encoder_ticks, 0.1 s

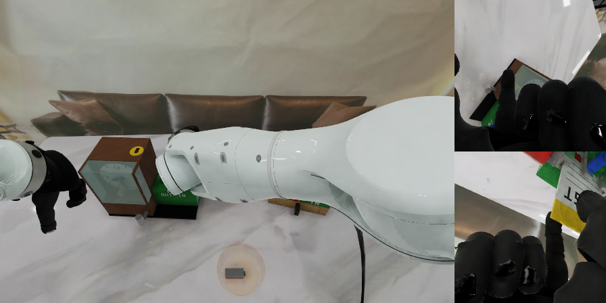R joints -8 -98 -33 -53 18 40 -3, 596 112 159, 1 34 -94, -100 7 2, 23, tips -4 -140 184, 4 -170 177, -8 -135 90, 7 -131 85, 13 -128 73. L joints 55 -20 -48 -122 49 -6 -64, 393 328 238, -38 33 -86, 92 9 -37, 56, tips -42 124 186, -35 192 179, -19 137 89, -7 134 78, 6 123 69. Camera 169 -13 617, 71 0 -70, -1 -100 -1
1954,935,1676,1449,2247,2506,2017,23,-4,-140,184,4,-170,177,-8,-135,90,7,-131,85,13,-128,73,2678,1824,1507,664,2607,1985,1315,56,-42,124,186,-35,192,179,-19,137,89,-7,134,78,6,123,69

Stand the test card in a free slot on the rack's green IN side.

1945,922,1676,1470,2247,2495,2014,3,5,-151,177,9,-158,168,-8,-135,90,7,-131,85,13,-128,73,2678,1824,1507,664,2607,1985,1315,59,-42,124,186,-35,191,179,-19,137,89,-7,134,77,6,123,69
